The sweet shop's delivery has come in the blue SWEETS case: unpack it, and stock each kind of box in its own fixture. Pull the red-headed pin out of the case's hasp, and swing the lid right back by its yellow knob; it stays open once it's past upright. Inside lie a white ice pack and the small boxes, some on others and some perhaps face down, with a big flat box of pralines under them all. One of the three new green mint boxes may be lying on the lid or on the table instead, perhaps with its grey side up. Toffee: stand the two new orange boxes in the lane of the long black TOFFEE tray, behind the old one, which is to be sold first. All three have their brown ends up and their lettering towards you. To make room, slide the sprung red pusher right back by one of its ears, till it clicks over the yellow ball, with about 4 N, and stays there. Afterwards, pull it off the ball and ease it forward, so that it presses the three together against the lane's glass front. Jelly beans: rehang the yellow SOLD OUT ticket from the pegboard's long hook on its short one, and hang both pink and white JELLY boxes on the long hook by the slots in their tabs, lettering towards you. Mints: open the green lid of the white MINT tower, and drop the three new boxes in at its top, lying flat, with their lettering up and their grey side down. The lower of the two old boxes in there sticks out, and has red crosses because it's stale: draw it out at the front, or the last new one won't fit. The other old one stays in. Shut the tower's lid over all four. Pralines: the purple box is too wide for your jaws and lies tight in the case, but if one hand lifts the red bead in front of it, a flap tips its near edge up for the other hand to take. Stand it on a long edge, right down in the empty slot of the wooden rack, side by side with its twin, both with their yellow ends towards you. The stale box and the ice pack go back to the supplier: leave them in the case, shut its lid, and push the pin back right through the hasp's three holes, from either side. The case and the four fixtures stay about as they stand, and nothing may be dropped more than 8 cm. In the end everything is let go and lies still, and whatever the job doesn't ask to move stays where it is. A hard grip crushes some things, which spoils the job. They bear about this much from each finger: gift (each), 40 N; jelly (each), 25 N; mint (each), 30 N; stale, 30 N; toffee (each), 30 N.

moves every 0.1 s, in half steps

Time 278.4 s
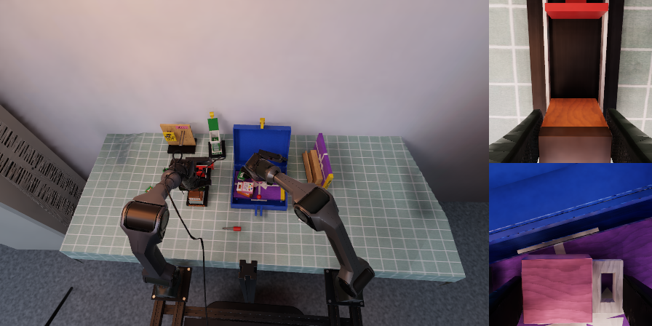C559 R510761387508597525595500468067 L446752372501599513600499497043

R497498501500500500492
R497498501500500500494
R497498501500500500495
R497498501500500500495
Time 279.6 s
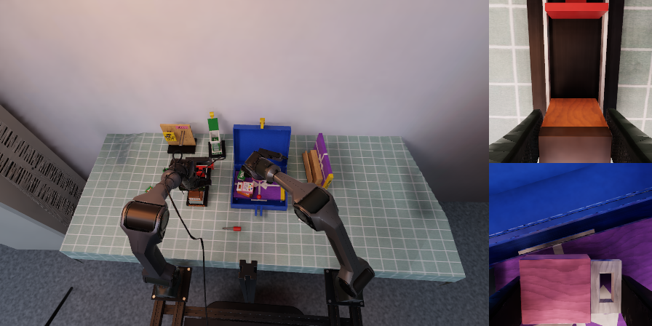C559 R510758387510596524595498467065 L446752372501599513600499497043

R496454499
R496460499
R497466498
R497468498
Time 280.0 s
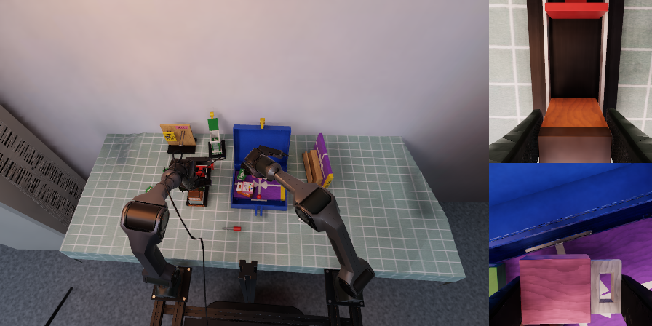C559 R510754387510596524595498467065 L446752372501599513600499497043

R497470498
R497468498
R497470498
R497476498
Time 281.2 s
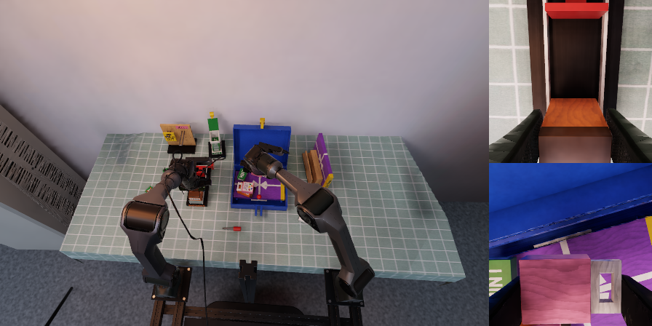C559 R510748387509596525595500468065 L446752372501599513600499497043

hold
hold
R498502496499502504500 L500500500499502502514
R495500494497506508500 L500500500499502502509
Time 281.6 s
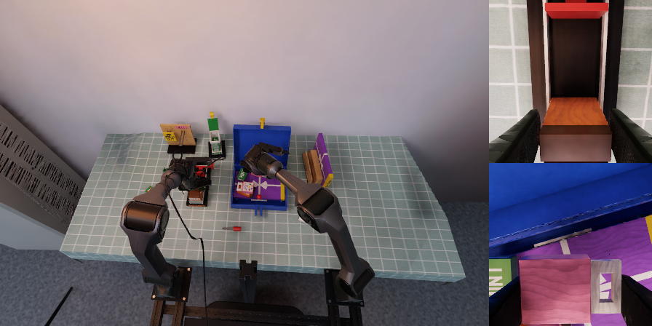C559 R510748386508597524595500468065 L446752372501599513600499497051

R491496492494514515500
R490496490491520520500
R486492488489528526500 L500490500
R482490488486534531500 L500482500
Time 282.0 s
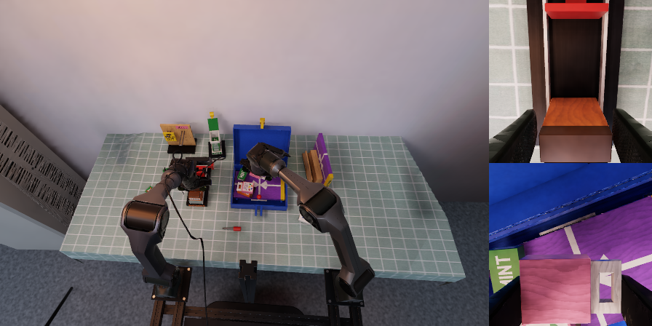C559 R508747384500598519591508459065 L446752372501599513600499497053

R479490485485536533500 L499458497
R477490484483536535500 L499434494
R477490484483536535500 L499430494
R477490484482536534500 L499436494
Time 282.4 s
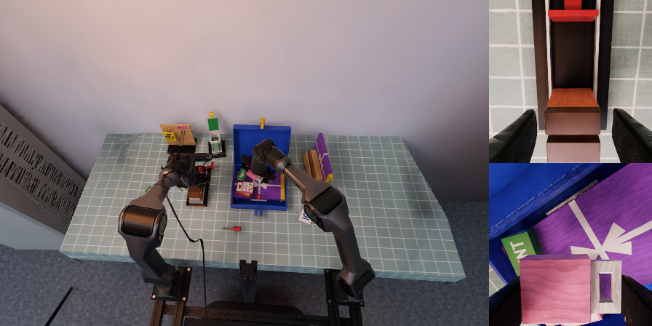C559 R504745382487598512581518444065 L446745372501599512600499497053

R476490486480538532500 L500458493506502502509
R476490486479538531500 L505472493508506503509
R476490486479538531500 L508476491515514506505
R477490484477536530500 L516476487522522507500
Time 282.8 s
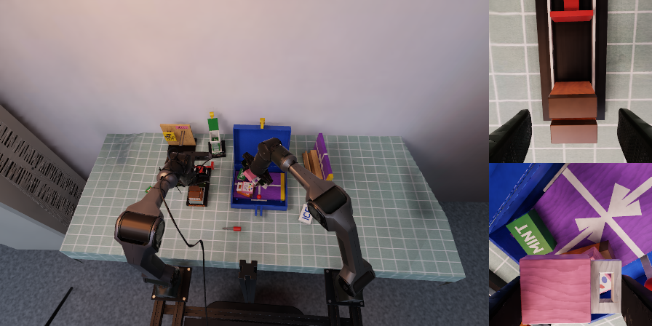C559 R500743378471595504563522426065 L447739370500599516600501493061

R477488487476536527500 L521474488529530508500
R477488487476538527500 L524470490533536508500
R477488487475538526500 L526472491535538509500
R479490485474538528500 L527474489536538510500
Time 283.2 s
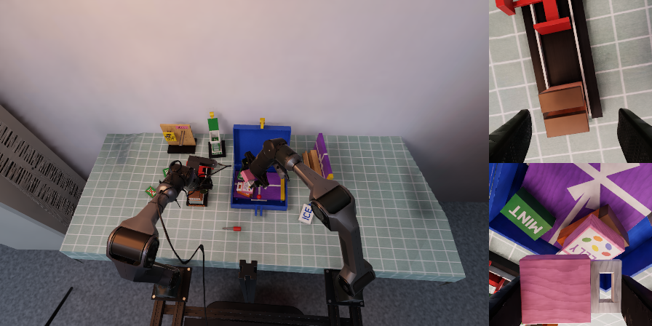C559 R497740376457590498545519413065 L450736367500595531597508476061

R477490487472538527500 L526476491536538510500
R477488487470536526500 L526476491536540510500
R477488487469536525500 L526478491535540509500
R479488488469536525500 L526480491536540508500
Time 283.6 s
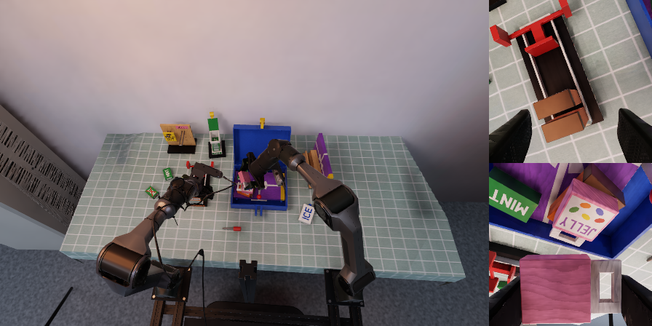C559 R493738373446584494529511405065 L453733365502589545590517461061

R479488488467536523500 L526482491536540508500
R479488488468536522500 L526484491536540508500
R479488488466536521500 L527486492536540508500
R479488488465536522500 L527486492536540508500
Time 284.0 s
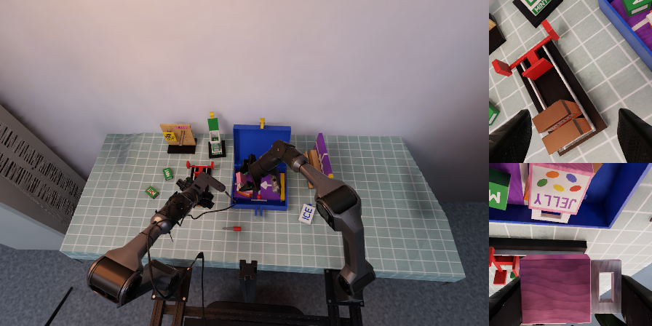C559 R490736370434575490509495401065 L456732363510579561578531446061

R479488488464536521500 L527486492534542507500
R479488488464536521500 L528488490534542507500
R481486489463536518500 L528488490536542508500
R481486489460536519500 L527490492535538505500
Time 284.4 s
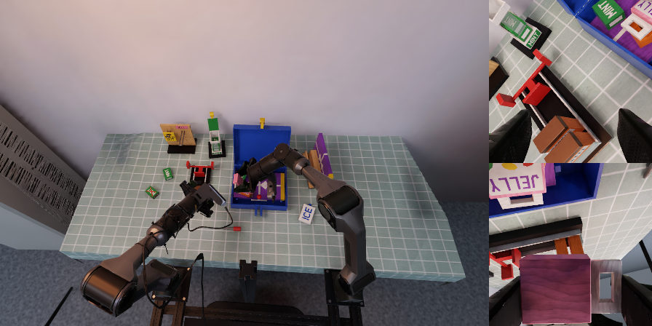C559 R486734368425565490493477403065 L459732361522569569563545436061

R479486488460534519500 L527490492534540507500
R477488487460534519500 L527490492534540507500
R481490489463530516500 L526490491535540505500
R481490489464528514500 L527490489535540502500
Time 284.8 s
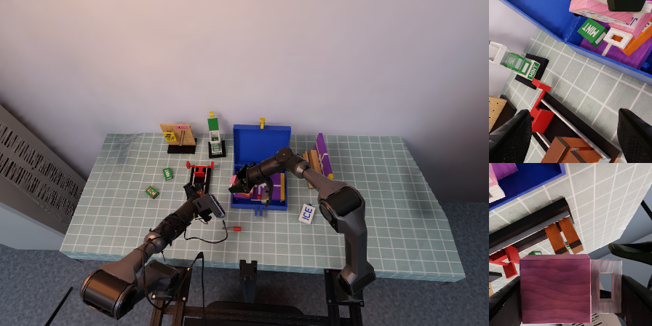C559 R483731366418556491481458411065 L463732360534557574546558433061

R485492490470522511500 L530488489533540501500
R488496492477518509500 L531488487534542499500
R493500495487512505500 L532488485531542497500
R495502497492508502500 L532486485528538495500
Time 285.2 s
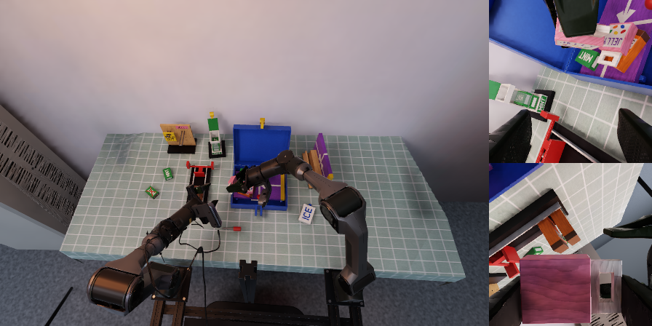C559 R482730365415552492476449417065 L466731358550544574532570436061

R497502498494504501500 L528486488522530493500
R498504499496504499500 L522488489516526491500
R499504497496504499500 L520488489514524490500
R498504499496504499500 L521488488514522490500
